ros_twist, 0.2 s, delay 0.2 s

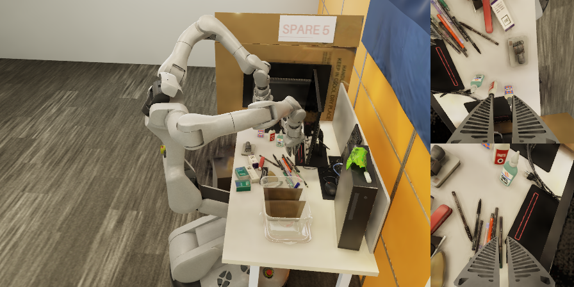R 358 125 75, 18 28 -94, 97 11 22, 14. L 252 319 195, 18 29 -94, -86 52 0, 37. Base. Camera -363 -1379 1245, 17 81 -56, 98 -20 0

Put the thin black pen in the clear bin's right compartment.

right_twist: {linear: {x: -0.003, y: 0.016, z: -0.037}, angular: {x: 0.03, y: 0.00, z: 0.02}}
right_gripper: {position: 0.014}
left_twist: {linear: {x: 0.000, y: 0.000, z: 0.000}, angular: {x: 0.00, y: 0.00, z: 0.00}}
left_gripper: {position: 0.038}
cmd_vel: {linear: {x: 0.000, y: 0.000}, angular: {z: 0.00}}
